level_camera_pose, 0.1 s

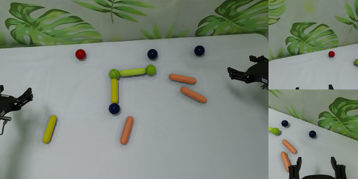R 301 687 394, -38 63 67, 87 1 49, 69. L -317 683 313, 12 58 80, 99 0 -14, 70. Camera 830, 0 91 42, 100 0 0
R575672348462563567587501549069 L421671328512558580599500486070

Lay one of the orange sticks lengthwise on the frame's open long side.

R570676346457570557580500560063
